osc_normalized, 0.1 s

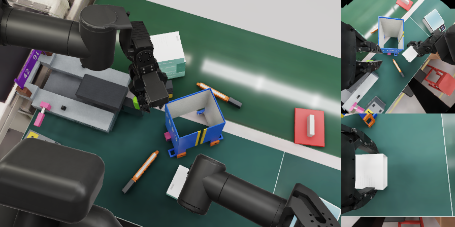R 234 -248 -1, 0 0 -100, -99 10 0, 98. L 378 -51 247, -20 -17 -96, -64 77 0, 28. Camera 51 -217 1200, 32 11 -94, 34 -94 0

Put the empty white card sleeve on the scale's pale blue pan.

[-0.003, -0.006, 0.082, 0.000, 0.000, 0.000, -0.72, -0.033, 0.008, 0.000, -0.056, 0.047, 0.072, 0.24]
